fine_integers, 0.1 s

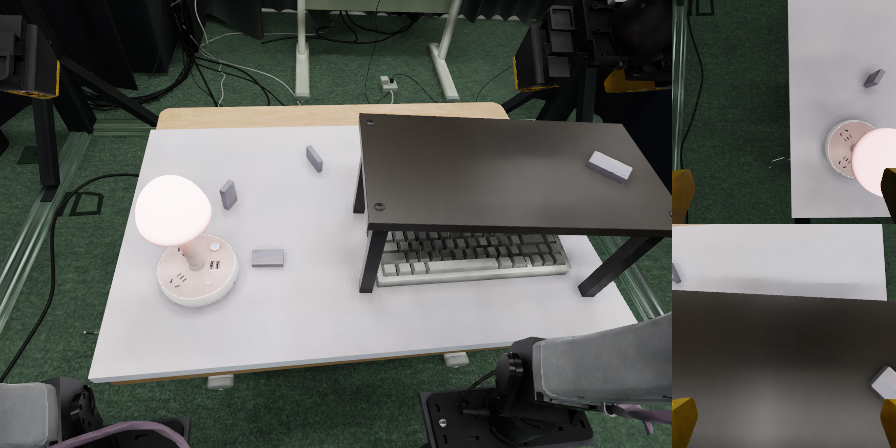R 270 -299 322, 49 0 -87, -3 -100 -1, 94. L 279 294 314, 46 -1 -89, 0 -100 2, 94. Camera -86 13 558, 60 -12 -79, -11 -99 6
27040,-29921,32212,-30330,469,-7905,9400,27893,29356,31442,30396,52,7337,9400

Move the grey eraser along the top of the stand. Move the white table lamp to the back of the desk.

26869,-30699,31847,-30438,1364,-7690,9400,27590,29186,30872,30260,-587,7455,9400
